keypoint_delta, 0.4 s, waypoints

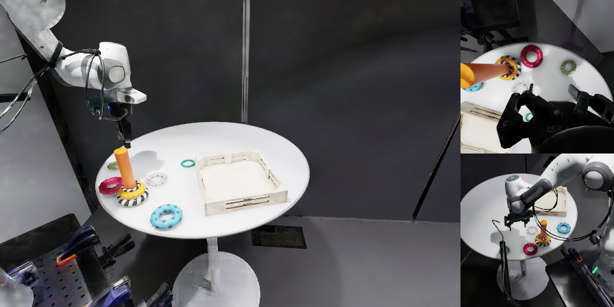R -404 389 779, -11 99 -5, -57 -2 82, 88. Camera 530, 0 49 87, 100 1 0

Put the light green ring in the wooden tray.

R422600572469494482494498497
